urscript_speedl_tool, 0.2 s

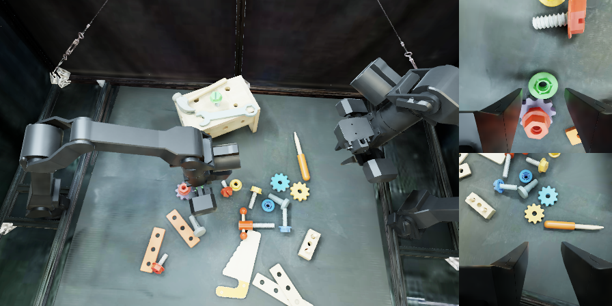R 256 601 278, -33 94 -7, -20 1 98, 33. L -82 755 255, 0 100 1, 24 1 -97, 44. Camera 793, 0 90 43, 100 0 0

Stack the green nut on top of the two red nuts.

speedl(in_tool([0.000, 0.000, 0.000, 0.00, 0.00, 0.00]), a=5) # right
rq_move(155) # right
speedl(in_tool([0.004, -0.002, 0.061, 0.00, 0.00, 0.00]), a=5) # left
rq_move(125) # left
